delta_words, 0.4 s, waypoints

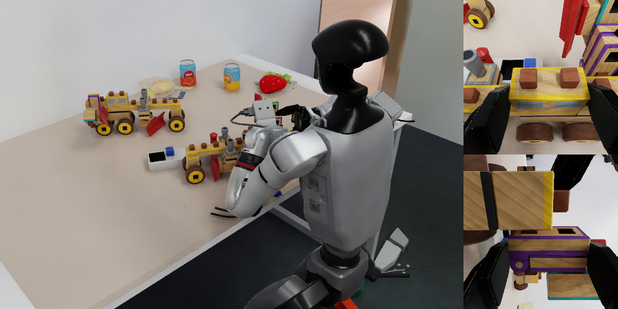R 122 649 1164, -91 0 -41, 0 -100 0, 63. L 64 637 1100, -21 44 87, 97 -1 24, 63. Camera 754, 0 54 84, 100 1 0

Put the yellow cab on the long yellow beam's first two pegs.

R near 4 tipaway 0 close 14 L down 2 tipnear 1 close 14
